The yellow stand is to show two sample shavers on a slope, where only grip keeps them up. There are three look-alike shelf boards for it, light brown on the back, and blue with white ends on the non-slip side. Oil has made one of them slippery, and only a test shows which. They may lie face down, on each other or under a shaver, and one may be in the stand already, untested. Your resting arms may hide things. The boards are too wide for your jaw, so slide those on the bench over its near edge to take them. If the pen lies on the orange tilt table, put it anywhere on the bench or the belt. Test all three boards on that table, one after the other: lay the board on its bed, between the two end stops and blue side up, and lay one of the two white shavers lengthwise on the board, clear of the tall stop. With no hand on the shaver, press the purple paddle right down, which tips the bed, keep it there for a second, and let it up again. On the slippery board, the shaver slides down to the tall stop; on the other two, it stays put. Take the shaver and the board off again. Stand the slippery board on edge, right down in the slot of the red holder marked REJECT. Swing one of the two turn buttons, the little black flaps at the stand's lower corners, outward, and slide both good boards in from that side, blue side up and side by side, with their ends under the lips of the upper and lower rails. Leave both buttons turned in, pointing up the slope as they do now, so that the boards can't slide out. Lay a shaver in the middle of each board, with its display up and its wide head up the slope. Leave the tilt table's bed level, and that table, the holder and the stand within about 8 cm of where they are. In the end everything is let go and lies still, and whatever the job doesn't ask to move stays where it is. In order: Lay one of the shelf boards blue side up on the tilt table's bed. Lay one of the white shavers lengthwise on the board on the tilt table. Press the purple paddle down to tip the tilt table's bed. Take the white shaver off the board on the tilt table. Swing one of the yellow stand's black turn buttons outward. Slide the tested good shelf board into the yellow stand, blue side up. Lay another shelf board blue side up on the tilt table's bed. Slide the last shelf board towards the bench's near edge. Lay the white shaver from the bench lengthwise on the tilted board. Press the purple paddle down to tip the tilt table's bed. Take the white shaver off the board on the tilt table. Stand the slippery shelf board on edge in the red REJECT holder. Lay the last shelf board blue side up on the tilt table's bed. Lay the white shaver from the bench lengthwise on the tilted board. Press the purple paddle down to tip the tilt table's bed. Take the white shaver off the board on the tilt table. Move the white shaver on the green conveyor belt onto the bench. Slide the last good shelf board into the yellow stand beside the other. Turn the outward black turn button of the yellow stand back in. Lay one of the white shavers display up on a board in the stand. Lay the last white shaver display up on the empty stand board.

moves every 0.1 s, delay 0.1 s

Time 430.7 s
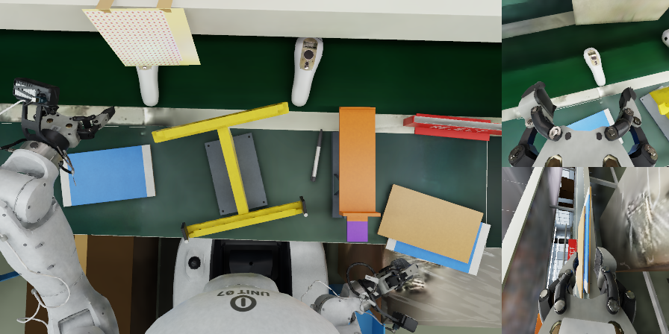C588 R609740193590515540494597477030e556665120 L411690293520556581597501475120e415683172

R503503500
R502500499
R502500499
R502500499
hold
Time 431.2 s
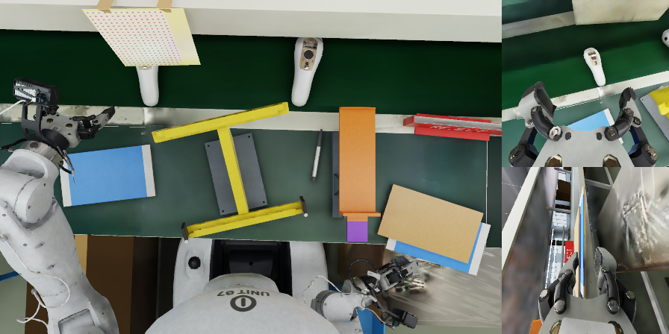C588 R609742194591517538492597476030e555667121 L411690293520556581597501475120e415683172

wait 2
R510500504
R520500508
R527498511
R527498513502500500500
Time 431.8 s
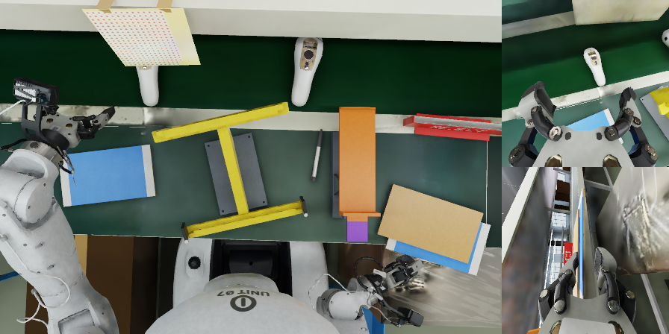C588 R615743195591518538492596475030e558667122 L411690293520556581597501475120e415683172

R523498511
R519498510
R511498505501499500470
R504498503501499499470
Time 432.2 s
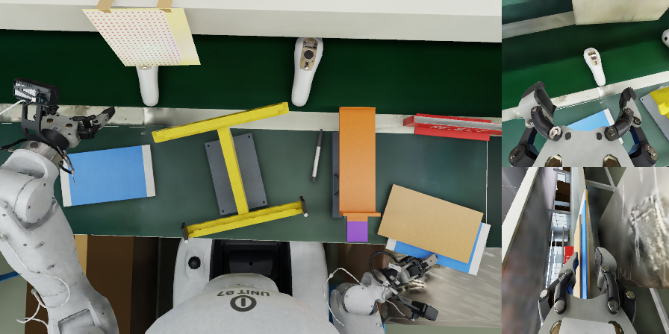C588 R623742198591517538491597477024e562669123 L411690293520556581597501475120e415683172

R501499500500500500482e496500500
R500500500500500500490
R500501499500500500490
R499501499499500500490
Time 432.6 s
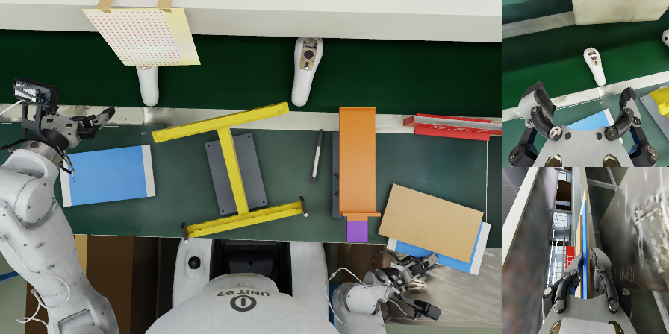C588 R624742199591516539492597478011e562669123 L411690293520556581597501475120e415683172

hold
hold
hold
hold
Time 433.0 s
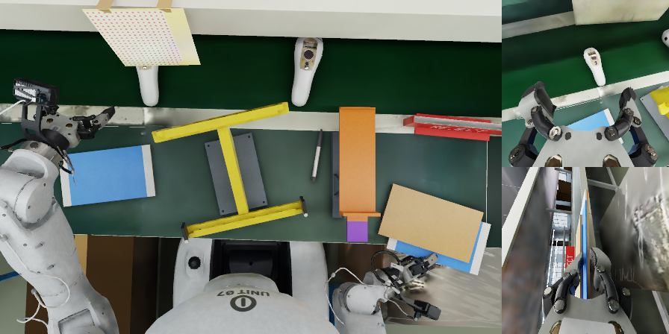C588 R624742199591516539492597477011e562669123 L411690293520556581597501475120e415683172

R499493497503500499490
R499486496507500498490
R500485491507500498490
R502488487504501499492
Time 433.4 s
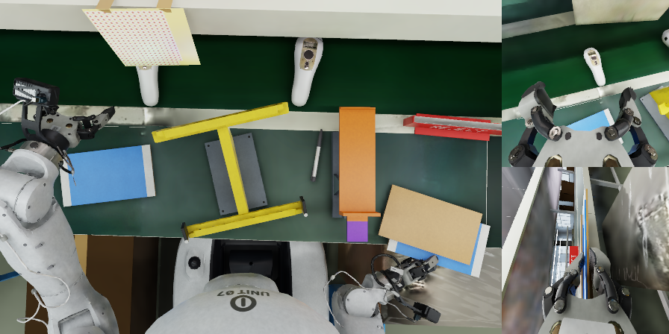C588 R623739198591513540494598483008e562667122 L411690293520556581597501475120e415683172

R503492484501501500493
R503494484499500500494
R504488492492500502494
R505482501486500503494e499480486
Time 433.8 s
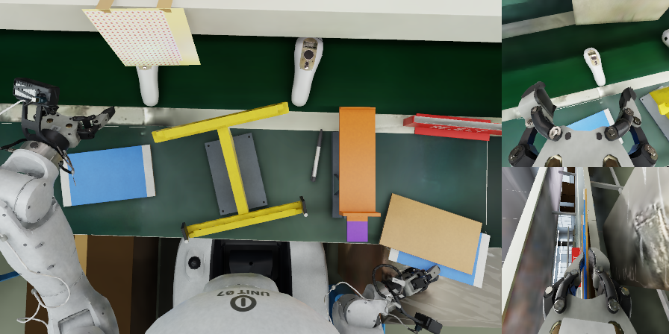C588 R623736192591515539492598481007e561663119 L411690293520556581597501475120e415683172

R505479504485500504494e499480486
R504479503485501504494
R503483496490500502494
R502488489495500501494
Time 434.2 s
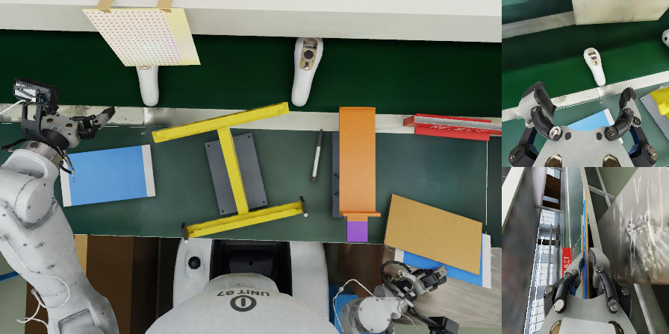C588 R624730193589529535487591460007e562655114 L411690293520556581597501475120e415683172

R501494484
R501496483
R501497490
R501497491
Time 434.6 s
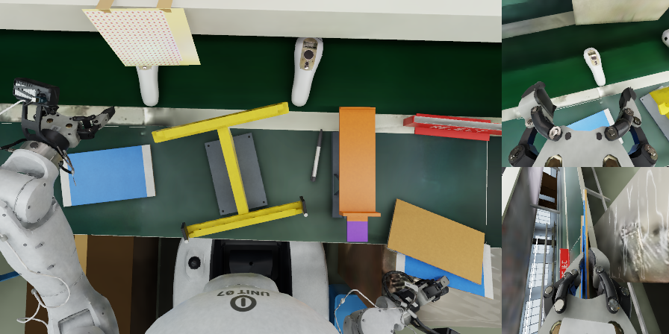C588 R624729187589531534486589456007e562650111 L411690293520556581597501475120e415683172

R500497490
R500498489
R500498495
R500498497
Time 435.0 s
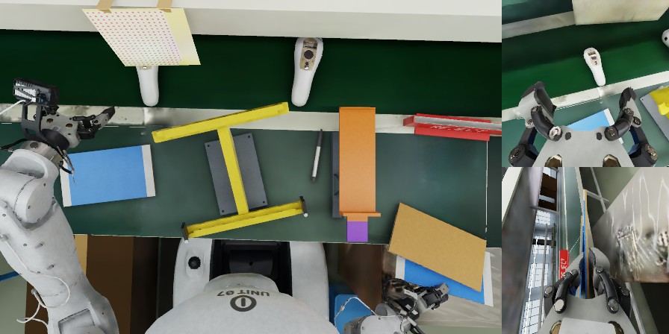C588 R623729182589531533486589456006e561647110 L411690293520556581597501475120e415683172

R500498495502500499494
R500498494
R500498494
R500498495
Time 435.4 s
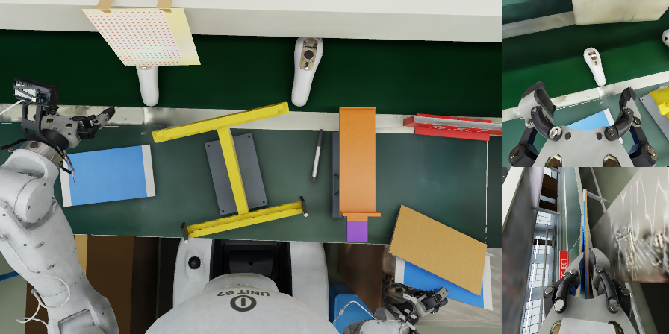C588 R623729180589530533486589457006e561646109 L411690293520556581597501475120e415683172

R500498497
R501498500
R501498501
R501498501
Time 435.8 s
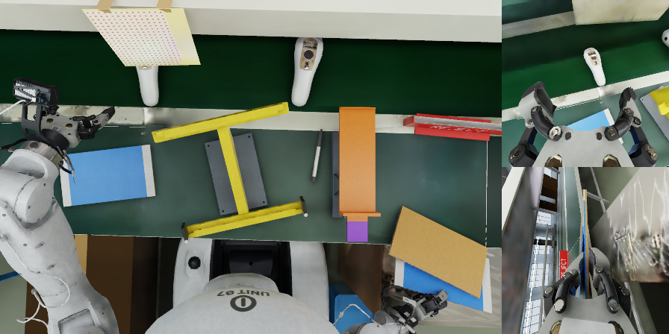C588 R623729178589530533486589457006e561645109 L411690293520556581597501475120e415683172

R501498501
R501498502
R501498502
R501498501
R501498501
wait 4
R501498508499500500494
R502496515496500501494
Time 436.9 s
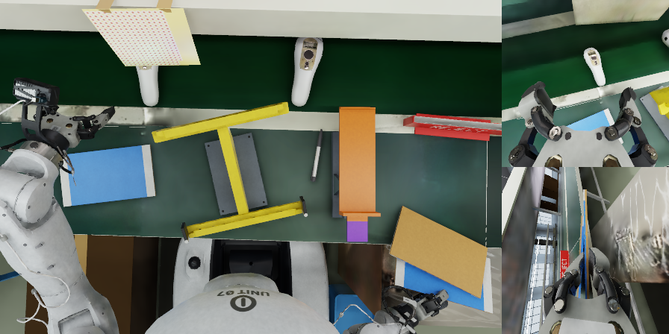C588 R623728179589530533486589457006e561645109 L411690293520556581597501475120e415683172

R502494520495500502494
R502493520496500502494
R503492520495500502494
R503492519493500502494
